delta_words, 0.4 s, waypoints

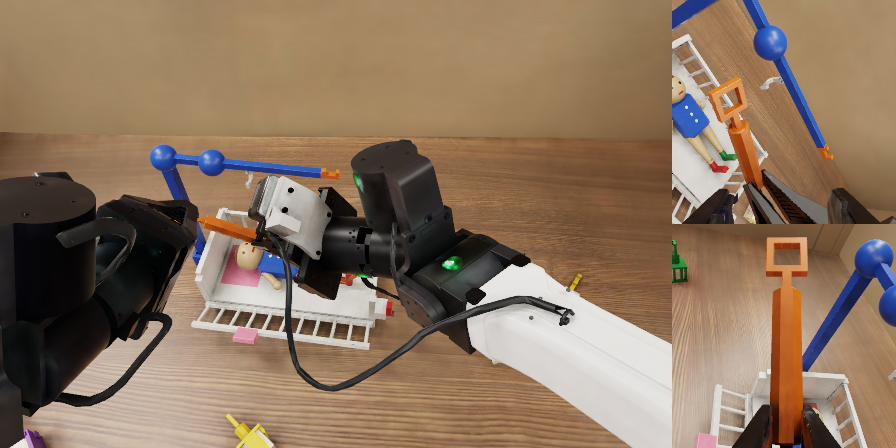R -95 438 315, -86 36 36, 26 -29 92, 13. L -160 354 268, 17 47 86, 51 -79 34, 37. Camera 703, -3 80 61, 100 4 0

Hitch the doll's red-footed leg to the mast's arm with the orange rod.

R right 1 up 24 away 1 tipaway 3 ccw 6 tipleft 1 close 13 L right 6 down 24 away 3 tipnear 2 ccw 3 tipright 3 open 1
